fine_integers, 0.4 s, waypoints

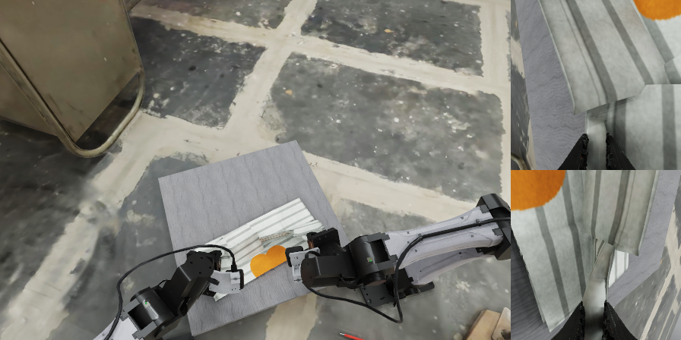R 149 -116 146, 75 11 -66, 65 7 75, 11. L 170 127 137, 61 -50 -61, -63 17 -76, 12. Camera -118 107 939, 53 -15 -83, -27 -96 0
14913,-11588,14560,16325,18358,8519,1148,16965,12749,13747,-14220,21803,-12163,1163

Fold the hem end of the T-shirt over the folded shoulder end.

15524,-11144,14439,16181,16629,10234,0,17418,12184,13986,-13931,20321,-13922,0
